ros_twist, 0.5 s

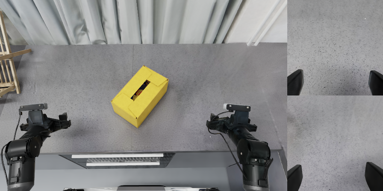R 271 -311 191, 71 -4 -70, -8 -100 -2, 79. L 276 327 188, 70 8 -71, 9 -100 -2, 79. Camera 6 -14 864, 47 0 -88, 0 -100 0

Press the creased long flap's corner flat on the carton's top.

right_twist: {linear: {x: -0.002, y: -0.001, z: 0.000}, angular: {x: -0.01, y: 0.00, z: 0.00}}
right_gripper: {position: 0.080}
left_twist: {linear: {x: -0.001, y: -0.001, z: -0.003}, angular: {x: 0.00, y: 0.01, z: 0.00}}
left_gripper: {position: 0.080}
